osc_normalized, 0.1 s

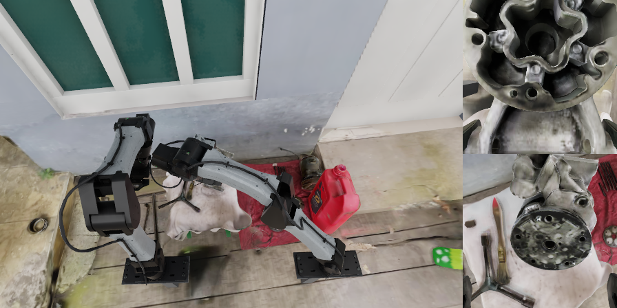R 266 115 182, 49 -11 -86, -25 -97 -2, 97. L 270 351 140, -12 36 -92, 98 19 -5, 84. Camera -154 36 900, 56 -1 -83, -3 -100 -1

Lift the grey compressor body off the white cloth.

[0.018, -0.015, -0.030, -0.017, 0.014, -0.014, -1.00, 0.000, 0.000, 0.000, 0.000, 0.000, -0.005, 0.14]
